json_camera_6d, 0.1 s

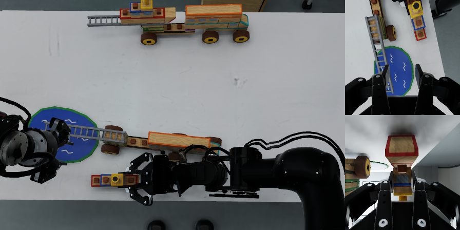R -134 177 940, -87 14 48, 1 97 -26, 32. L -252 89 810, 12 18 98, -30 95 -13, 45. Camera 1005, 0 -26 -97
{"right": {"position": [-0.134, 0.177, 0.940], "rotation": [0.501, 0.222, 0.836, 0.008, 0.965, -0.261], "gripper": 0.032}, "left": {"position": [-0.252, 0.089, 0.810], "rotation": [0.948, 0.272, -0.165, -0.295, 0.946, -0.134], "gripper": 0.045}}

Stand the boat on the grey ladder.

{"right": {"position": [-0.134, 0.170, 0.913], "rotation": [0.500, 0.222, 0.837, 0.008, 0.965, -0.261], "gripper": 0.000}, "left": {"position": [-0.252, 0.089, 0.810], "rotation": [0.948, 0.273, -0.164, -0.295, 0.946, -0.133], "gripper": 0.047}}
